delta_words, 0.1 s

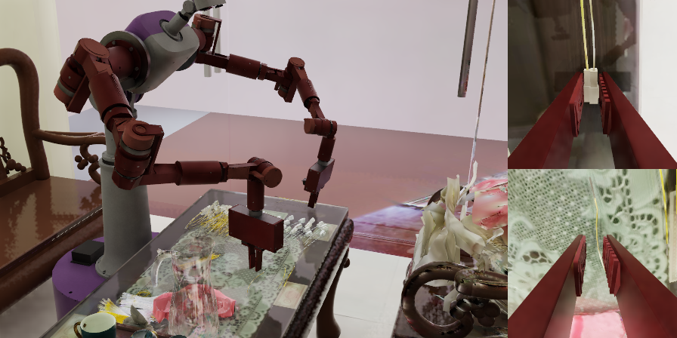R 4 825 1470, 0 100 1, 77 1 -64, 14. L 212 849 1966, -18 98 8, 42 1 91, 12. Camera 866, 0 34 94, 100 0 0

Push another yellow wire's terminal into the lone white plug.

R right 2 up 2 near 1 tipaway 0 close 2 L right 0 cw 1 open 15
